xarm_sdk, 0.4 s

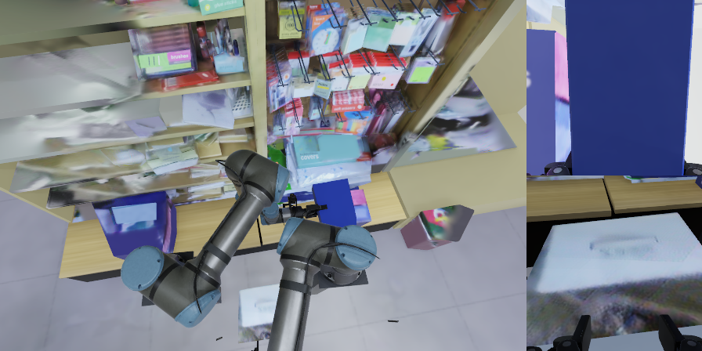R -248 -6 362, 82 -6 -57, -8 -100 0, 60. L 303 -359 523, 5 -100 6, -4 6 100, 66. Camera -154 -39 1804, 47 -2 -88, -9 -100 -2
right.set_servo_cartesian([-247.5, -5.8, 361.7, 179.6, -55.1, -4.0])
right.set_gripper_position(582)
left.set_servo_cartesian([303.1, -358.5, 522.7, 86.4, -2.1, 3.0])
left.set_gripper_position(644)

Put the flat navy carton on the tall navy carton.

right.set_servo_cartesian([-247.6, -5.8, 361.7, 179.7, -55.1, -4.0])
right.set_gripper_position(584)
left.set_servo_cartesian([302.9, -388.0, 520.5, 84.6, -1.8, 11.2])
left.set_gripper_position(252)
